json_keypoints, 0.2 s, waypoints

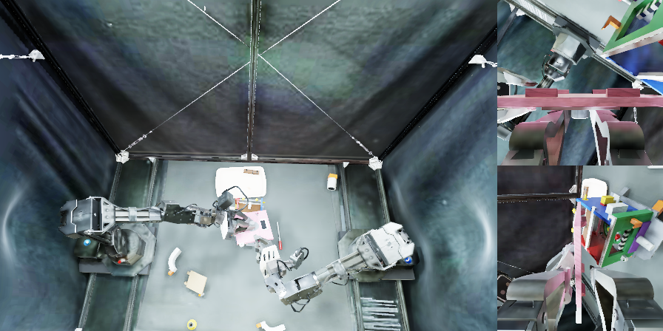R 6 -32 241, 81 32 -49, -49 -9 -87, 21. L 63 -13 223, -1 -96 -29, 85 14 -51, 18. Camera -212 12 1254, 44 -1 -90, 2 -100 2
{"right": {"points": [-91.6, -69.7, 300.5, 15.7, -29.7, 259.1, -4.7, -33.3, 223.4]}, "left": {"points": [64.6, 102.1, 258.8, 79.1, -9.9, 213.9, 47.0, -15.3, 233.0]}}

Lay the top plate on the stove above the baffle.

{"right": {"points": [-108.6, -76.8, 310.4, -1.3, -36.7, 269.1, -21.9, -40.3, 233.1]}, "left": {"points": [64.7, 102.0, 258.9, 71.7, -11.2, 218.5, 54.7, -14.1, 228.6]}}
